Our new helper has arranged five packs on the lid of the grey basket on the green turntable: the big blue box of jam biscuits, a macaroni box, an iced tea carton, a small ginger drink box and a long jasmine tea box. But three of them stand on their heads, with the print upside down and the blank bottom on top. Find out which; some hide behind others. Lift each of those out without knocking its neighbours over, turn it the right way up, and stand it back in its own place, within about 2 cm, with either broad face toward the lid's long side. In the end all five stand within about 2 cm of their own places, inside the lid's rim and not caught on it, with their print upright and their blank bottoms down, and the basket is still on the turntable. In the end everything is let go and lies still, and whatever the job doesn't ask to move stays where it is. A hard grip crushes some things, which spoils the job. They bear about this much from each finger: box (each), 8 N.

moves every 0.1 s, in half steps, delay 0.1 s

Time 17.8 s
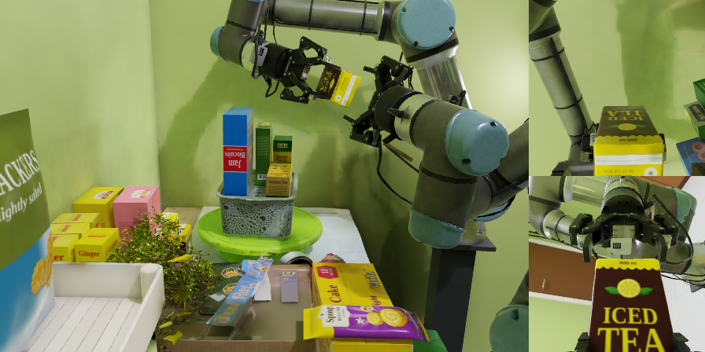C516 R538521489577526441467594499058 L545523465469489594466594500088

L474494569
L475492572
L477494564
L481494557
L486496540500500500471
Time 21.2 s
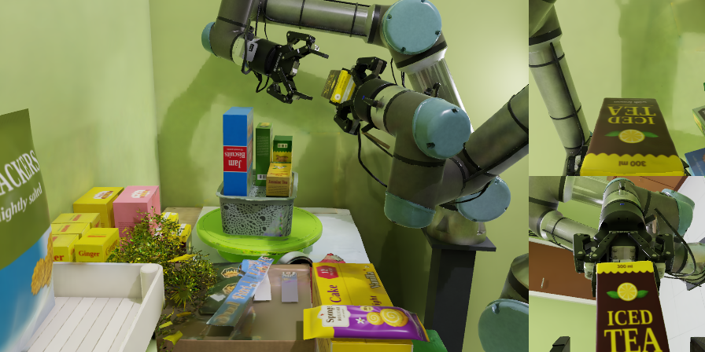C516 R529518495577529443466594501087 L540521478469490595466594499059

R430518525557464533494 L487502473474500495500
R443534502566458538494 L479500456464498494500
R453548484571454542494 L466496423450498492500
R456556471573454544490 L454492393441498489500
R457562460574452545500 L447490368433498487500
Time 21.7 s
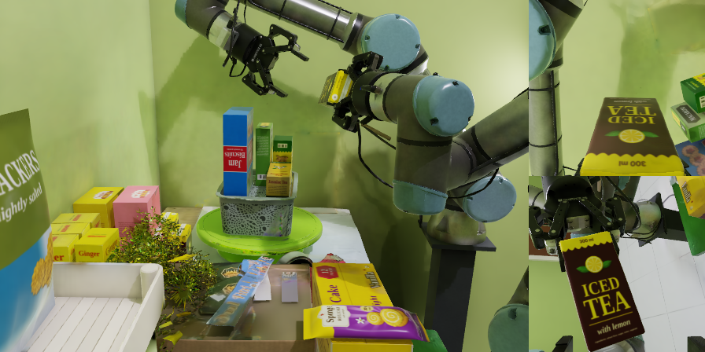C516 R520522497578556473448583520081 L536522472469507595469594482059

R457566454574452545500 L442486350429498486500
R454566449574452545500 L450484358432498484500
R452568449574452545500 L455484368436498485500
R446564449574452547500 L468484395446498486500
R439562451574452547500 L478486419455498489500
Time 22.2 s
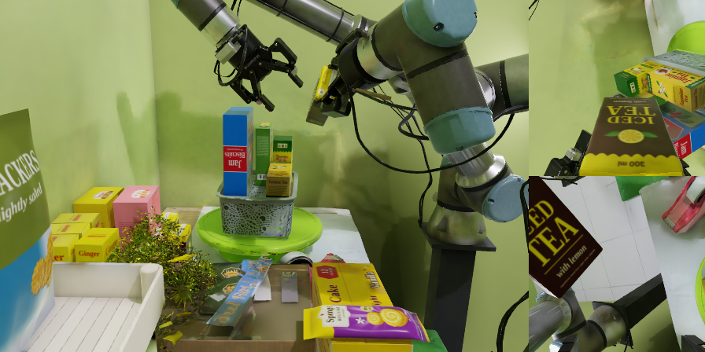C516 R514532490565574517425558531077 L528521453469541586476584451059

R429556457574452547500 L488490447471500494500
R421550463574452545500 L494492469482500497500
R409538476574452545500 L499496483490500499500
R398528485573452544500 L500496492
R390512497569454543500 L499496496
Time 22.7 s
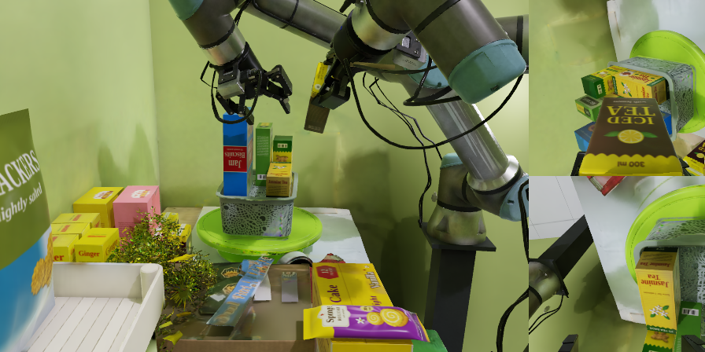C516 R503540485538571559408527527077 L526520446470553580479578441059

R385500508565456540500
R394492515556462535500
R405486520548468529500
R431488515532478520500
R455492510519486512500
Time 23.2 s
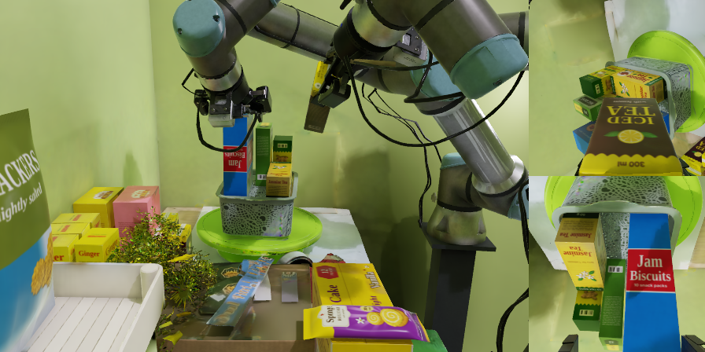C516 R488539487512554584401503512077 L526519446470553579479577440059

R476496505510492507500
R487500502505496504500
R494502500
hold
hold
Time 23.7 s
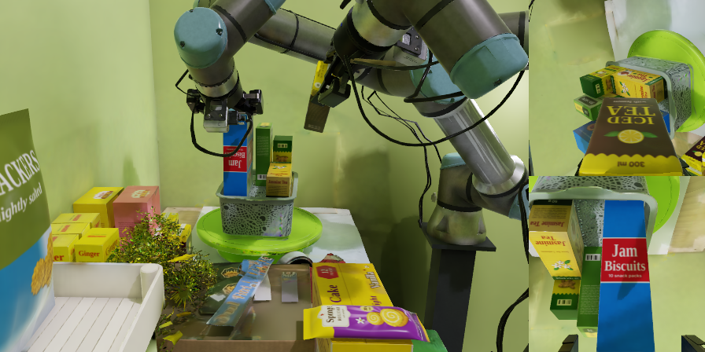C516 R485539488507550586400500508077 L526519446470553579478577440059

hold
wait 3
R502506513
R505514524500498500500
R506526550
R508534571
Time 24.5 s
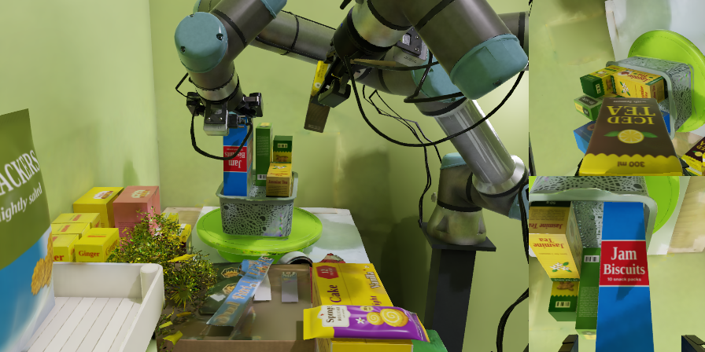C516 R485541489507550586400500508077 L526519446470553579478577440059

R509538576
R509538576
R508532567
R506528558
R504518543500500500473
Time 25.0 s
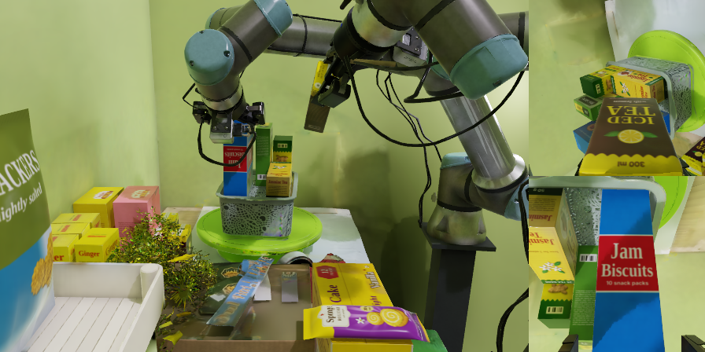C516 R486547499506550586400500507077 L526519446470553579479577440059

R502510528500500500473
R501504517500500500473
R502500509
R500498506499500502482
R501496504
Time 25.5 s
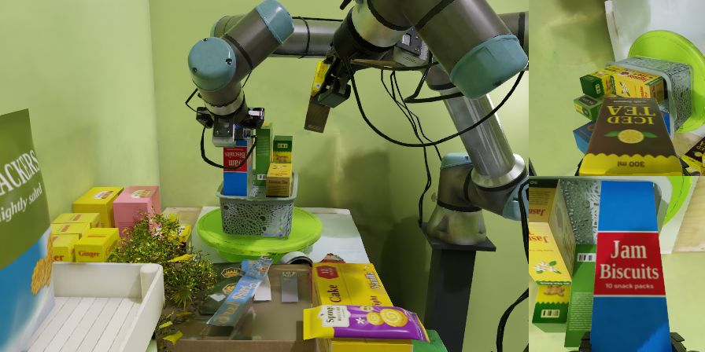C516 R486548503506550587400500507050 L526519446470553579479577440059

R501496502
R499496502
hold
hold
hold
